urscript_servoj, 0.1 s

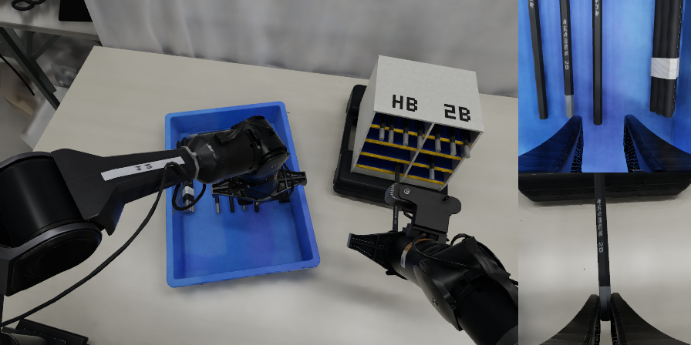R joints 21 84 -41 -20 32 40, 293 -210 120, 42 0 -91, -1 -100 0, 7. L joints -40 127 -93 8 57 -66, 357 28 54, 12 4 -99, 38 -92 1, 29. Camera 82 -42 654, 47 12 -87, 24 -97 0
servoj([0.3621, 1.4641, -0.7202, -0.3404, 0.5549, 0.6995]) # right
rq_move(238) # right
servoj([-0.6980, 2.2185, -1.6303, 0.1310, 0.9970, -1.1556]) # left
rq_move(181) # left

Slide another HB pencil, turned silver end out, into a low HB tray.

rq_move(255) # right
servoj([-0.7030, 2.2304, -1.6213, 0.1547, 0.9937, -1.1636]) # left
rq_move(179) # left
